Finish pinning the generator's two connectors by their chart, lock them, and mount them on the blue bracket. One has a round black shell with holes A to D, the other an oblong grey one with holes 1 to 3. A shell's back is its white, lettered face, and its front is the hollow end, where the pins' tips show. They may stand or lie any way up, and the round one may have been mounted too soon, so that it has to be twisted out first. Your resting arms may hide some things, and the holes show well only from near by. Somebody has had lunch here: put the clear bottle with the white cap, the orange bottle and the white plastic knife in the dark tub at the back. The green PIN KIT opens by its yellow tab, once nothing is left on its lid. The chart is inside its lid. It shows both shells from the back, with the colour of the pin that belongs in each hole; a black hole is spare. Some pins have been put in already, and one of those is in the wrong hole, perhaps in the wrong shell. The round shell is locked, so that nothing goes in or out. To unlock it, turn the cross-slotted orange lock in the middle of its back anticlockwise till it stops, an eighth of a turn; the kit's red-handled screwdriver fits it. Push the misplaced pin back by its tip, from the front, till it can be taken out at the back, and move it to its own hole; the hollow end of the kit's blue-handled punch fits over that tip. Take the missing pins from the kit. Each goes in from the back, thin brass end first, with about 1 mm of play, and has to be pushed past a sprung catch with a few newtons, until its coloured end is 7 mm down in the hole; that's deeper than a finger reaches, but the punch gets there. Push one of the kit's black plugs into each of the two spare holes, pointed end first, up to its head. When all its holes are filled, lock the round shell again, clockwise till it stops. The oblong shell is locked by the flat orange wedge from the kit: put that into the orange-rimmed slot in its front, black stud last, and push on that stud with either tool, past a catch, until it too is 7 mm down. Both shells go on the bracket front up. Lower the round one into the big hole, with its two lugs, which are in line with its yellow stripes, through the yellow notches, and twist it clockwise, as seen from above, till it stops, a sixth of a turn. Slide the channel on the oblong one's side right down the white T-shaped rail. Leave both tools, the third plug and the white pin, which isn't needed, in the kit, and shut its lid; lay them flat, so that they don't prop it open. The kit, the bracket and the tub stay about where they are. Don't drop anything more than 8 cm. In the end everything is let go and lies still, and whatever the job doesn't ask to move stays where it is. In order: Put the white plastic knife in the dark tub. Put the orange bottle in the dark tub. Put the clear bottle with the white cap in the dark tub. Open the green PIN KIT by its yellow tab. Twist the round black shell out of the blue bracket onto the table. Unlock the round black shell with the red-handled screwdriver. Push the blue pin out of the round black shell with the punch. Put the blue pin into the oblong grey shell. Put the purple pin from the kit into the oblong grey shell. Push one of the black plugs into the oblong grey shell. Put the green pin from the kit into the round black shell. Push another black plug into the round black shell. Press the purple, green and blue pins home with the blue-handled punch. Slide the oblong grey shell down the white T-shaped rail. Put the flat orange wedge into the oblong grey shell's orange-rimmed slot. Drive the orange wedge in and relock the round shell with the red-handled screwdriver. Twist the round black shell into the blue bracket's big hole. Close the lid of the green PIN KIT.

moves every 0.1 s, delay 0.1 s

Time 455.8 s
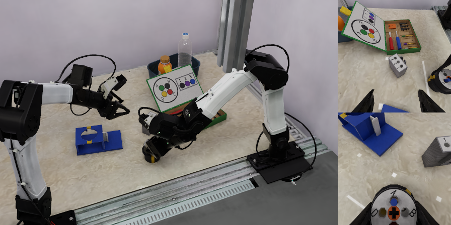C541 R485719459443571543561500580056 L464696485575555537545499411059

R501501499499500499523
hold
R498499499
R498499498
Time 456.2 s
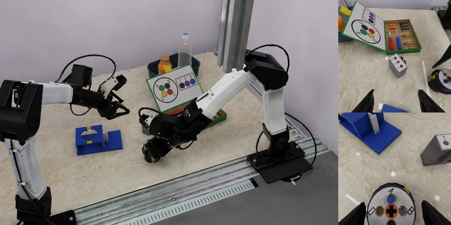C541 R486720459445571543561499580079 L464696485575555537545499411059

R498499498
R498499498
R498499499
R500495498
R502492496
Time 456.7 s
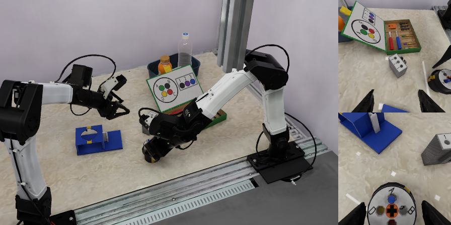C541 R486720459445572543560499580079 L464696485575555537545499411059

R507483493
R512473490
R512463487499500501500
R511454486499499501500
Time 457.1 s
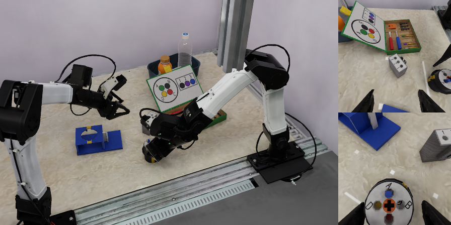C541 R489720458447574542560497580079 L464696485575555537545499411059

R501451493497498497482
R493454500495497493482
R488459507491495488460
R488467514489493483460
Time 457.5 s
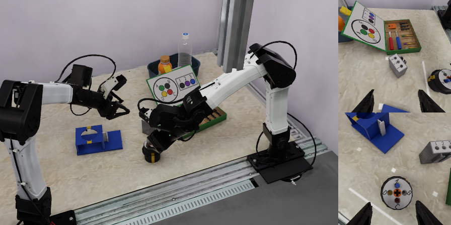C541 R487707455447576538558499581057 L464696485575555537545499411059

R494484516489491480468
R500497512489490478490
R509506503492490482500
R510508498494492488500
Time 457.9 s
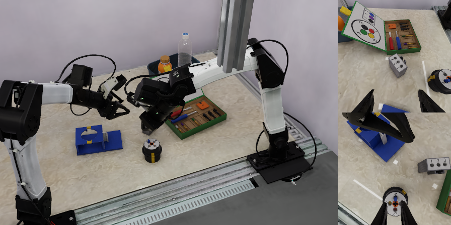C541 R482700461457586528556501583021 L464696485575555537545499411059

R509509496497494493500
R504508497498496496500
R502509499499497497500
R502509500499498498500
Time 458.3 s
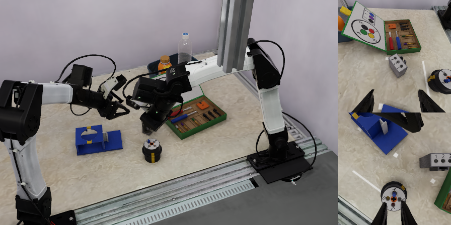C541 R483702460462590523552500586021 L464696485575555537545499411059

R502511501
R502511501
R500509501
R498505501
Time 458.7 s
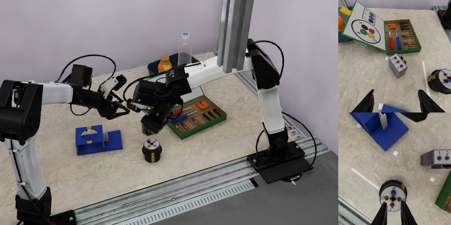C541 R484704460464591522551500586021 L464696485575555537545499411059

R498502501
R498502501
R499502501
R499502501
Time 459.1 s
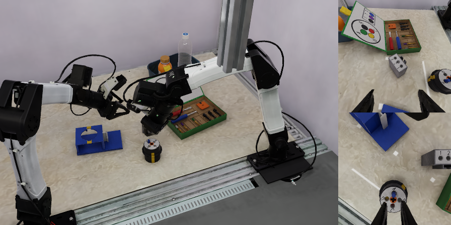C541 R484705460463590522551500586021 L464696485575555537545499411059

R499502501
hold
hold
hold
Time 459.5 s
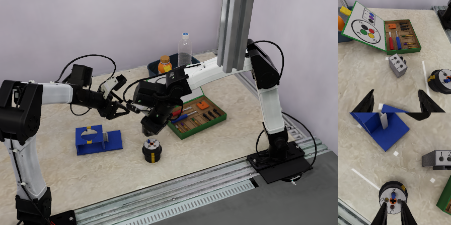C541 R484705460463590522550500586021 L464696485575555537545499411059

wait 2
R501503500
R501506500
R501512499
R499514499
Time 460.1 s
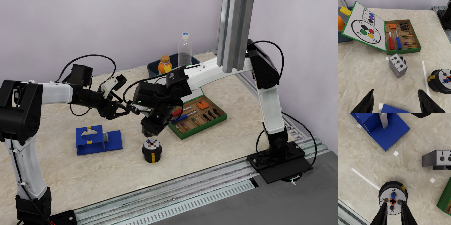C541 R484707460463590522550500586021 L464696485575555537545499411059

R498513498
R497511498
R497509498
R497507498
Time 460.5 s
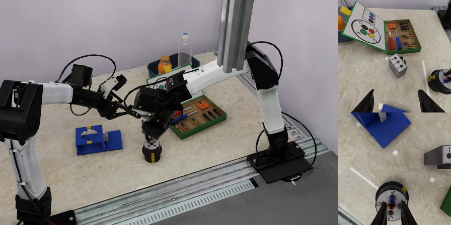C541 R485711460464591522550499586021 L464696485575555537545499411059

R497507498
R498508498
R498506498
R498505499
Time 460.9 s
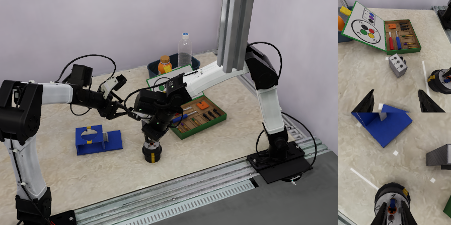C541 R484713460463590522550500586021 L464696485575555537545499411059

R498502498
R498501498
hold
hold
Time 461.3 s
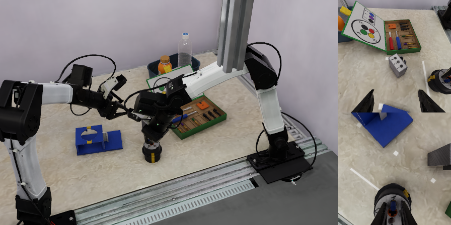C541 R484714460463590522550500586021 L464696485575555537545499411059

hold
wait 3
R500499501500500499479
R500499501500500499479
R500499500500500499490
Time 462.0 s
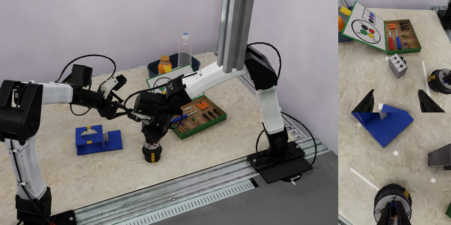C541 R484714460463590522550500586008 L464696485575555537545499411059

R500499500500500499495
R500499500500500500495
R500499500500500500495
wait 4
L502504503501503499500
L504509506501505497500
L509522512502511494500
L512534517503516492500
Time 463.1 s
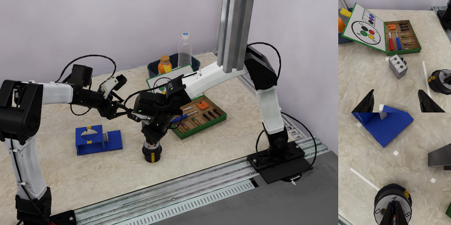C541 R484714460463590522550500586006 L464697485576553536543499410059

R500489500 L511534517503516492500
R500480500 L510523514505514492500
R500471500 L508503508507510493500
R501466500 L506491506507507494500
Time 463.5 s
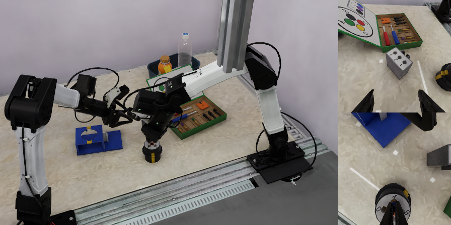C541 R484712460464591522550499586006 L466710489582550527533495406059

R502464500 L504490505505505495500
R503462501 L502493504503504497500
R504462501 L502495504502503497500
R504463501 L501497504501502498500
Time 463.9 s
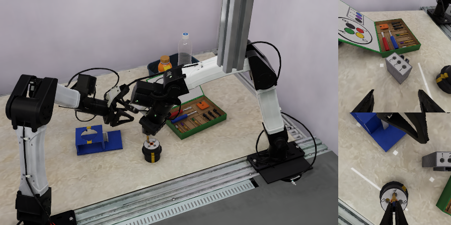C541 R483704460464591522550499587006 L468708489585546526530499405059

R504469504 L500500502
R504474509 L500503501
R503473520 L500503499
R501470531
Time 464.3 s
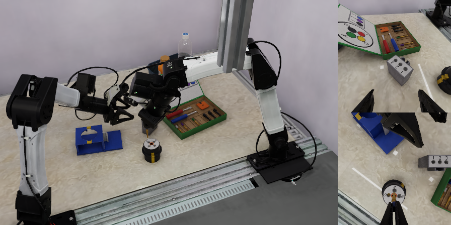C541 R483698460465591522550499586006 L468707490586545525528499404059

R499465537500499502495
R499469540
R502479540500496500495
R504488537500496498495
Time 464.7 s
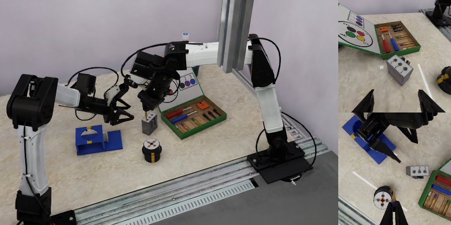C541 R482688473463590523553500585006 L468708490586545525528499404059

R505500539500495498495
R504506539500495499495
R504509538500495500495
R503515535500495501495
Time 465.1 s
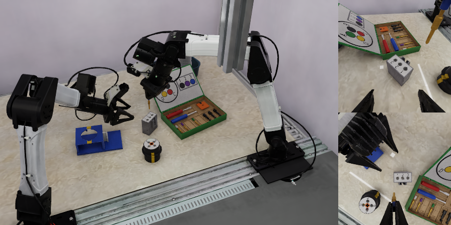C541 R484686486465591522552499585006 L468708490586545525528499404059

R501519529500495501495
R498517518500495502495
R495515509501495503495
R493515503501496503495
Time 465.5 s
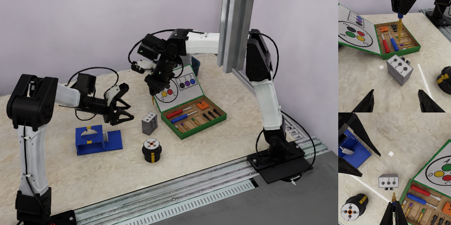C541 R486691496466592522552499586006 L468708490586545525528499404059

R494518500501497503495
R494515500501498503495
R494513500501498504495
R493508500501498504495
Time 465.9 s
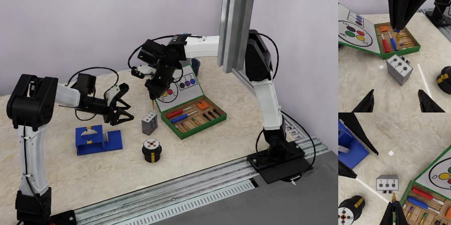C541 R486696496467592521550499587006 L468708490586545525528499404059

R494508500501498504495
R494507500501498504495
R495508500500499503495
R496507500500499503495
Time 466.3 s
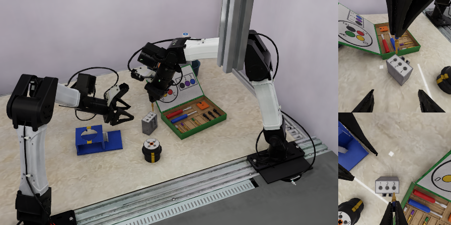C541 R486699496466592521550499587006 L468708490586545525528499404059

R495505500500499503495
R496505499500499503495
R497504499500499503495
R497504499
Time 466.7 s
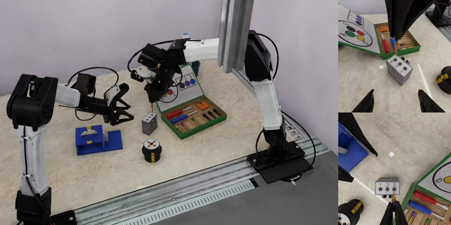C541 R485700496465591521550499587006 L468708490586545525528499404059

R498503499
R497501499
R498500499
R498497500
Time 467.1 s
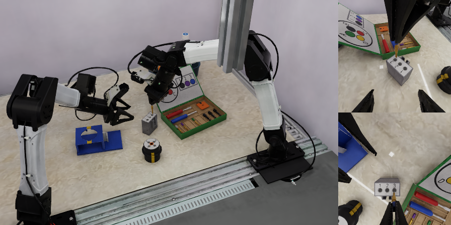C541 R485701496465591521550499587006 L468708490586545525528499404059

R498495500
R499495500
R500495500
R501495500
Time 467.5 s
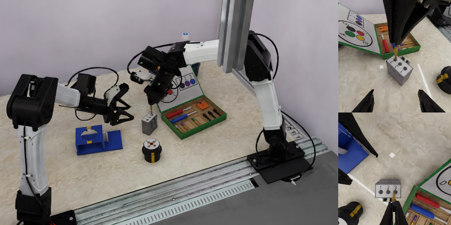C541 R484702496464591521549500587006 L468708490586545525528499404059

R501496500
R502496500
R501505501500500498495
R501513503499500496495
R501514503499500496495
R500514503499500496495
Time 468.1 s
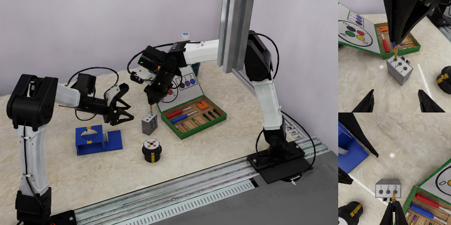C541 R484701496463591521549499587006 L468708490586545525528499404059

R500514502499500496495
R500519502499500497495
R501523502
R501528502499501498495
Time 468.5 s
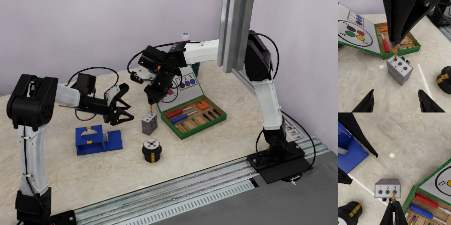C541 R484702496463591521548499587006 L468708490586545525528499404059

R500527502
R498522503
R497518503500501500495
R498518503
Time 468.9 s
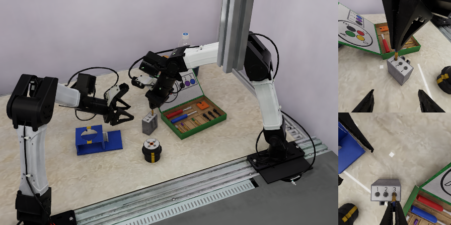C541 R485707496464591521548499587006 L468708490586545525528499404059

R499520502500501500495
R499517502
R498515502
R499513502
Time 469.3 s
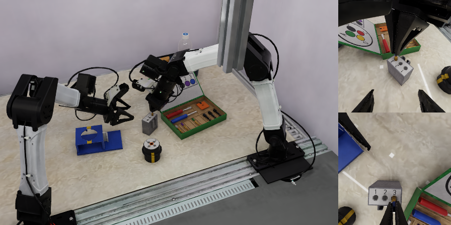C541 R485710496463590521548499587006 L468708490586545525528499404059

R498511502
R499510502
R499508502
R499509502
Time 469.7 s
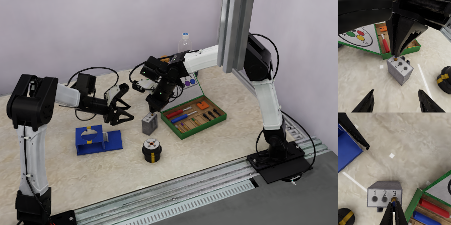C541 R485711496462590521548499587006 L468708490586545525528499404059

R500509502
R500509501
R500509501
R500508501
R500508501
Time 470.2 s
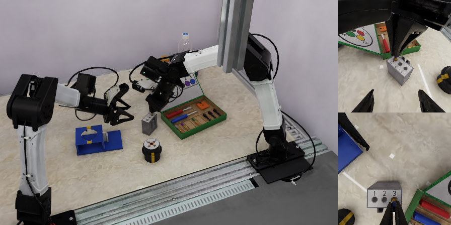C541 R485711496462590522549500587006 L468708490586545525528499404059

R500507501
R500505500
R500502500
hold
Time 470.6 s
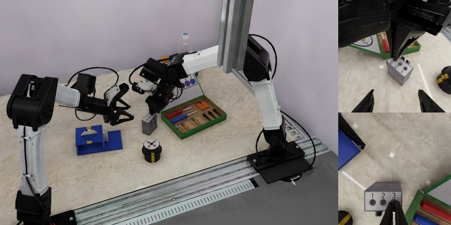C541 R485713496463591521549499587006 L468708490586545525528499404059

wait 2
R500499500500500500514
R500499499500500500507
R500499500500500501505
hold
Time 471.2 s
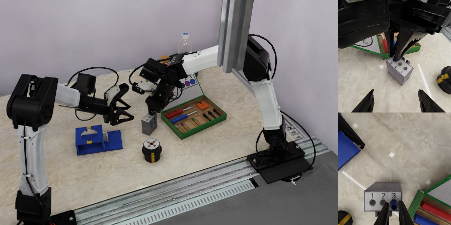C541 R485713496463591521549499587014 L468708490586545525528499404059

hold
hold
hold
hold
hold
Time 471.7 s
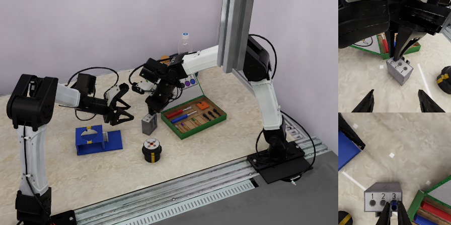C541 R485713496463591521549499587013 L468708490586545525528499404059

R500481500501500504500
R499463500503500508500
R495456502504500510500
R491452503504500512500
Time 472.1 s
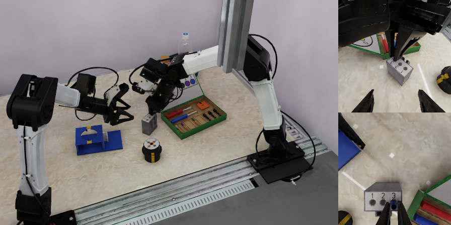C541 R485712496462590522549500587013 L468708490586545525528499404059

R492460503503500510500
R492470502502500508500
R496477503501501505500
R499481504499502503500
